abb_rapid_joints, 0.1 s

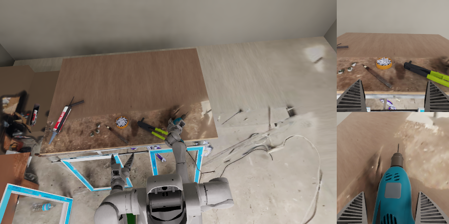R joints -54 23 -9 -111 36 -37 -58, 592 -113 51, 68 -14 -72, -59 -69 -43, 99. L joints 126 -16 -6 -163 5 18 -19, 335 252 189, 92 -2 -39, -2 -100 1, 119. Camera -148 -10 1418, 53 -4 -85, -10 -100 -2
T_ROB_R: MoveAbsJ [-54.1,23.5,-8.7,-111.1,36.3,-36.7,-58.1], vmax, fine, tool0;
T_ROB_R: g_MoveTo 98.9;
T_ROB_L: MoveAbsJ [126.1,-16.4,-5.8,-162.5,5.5,17.7,-19.2], vmax, fine, tool0;
T_ROB_L: g_MoveTo 119.3;

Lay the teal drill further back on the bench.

T_ROB_R: MoveAbsJ [-53.5,21.3,-9.3,-109.2,37.7,-34.6,-58.4], vmax, fine, tool0;
T_ROB_R: g_MoveTo 58.7;
T_ROB_L: g_MoveTo 119.1;
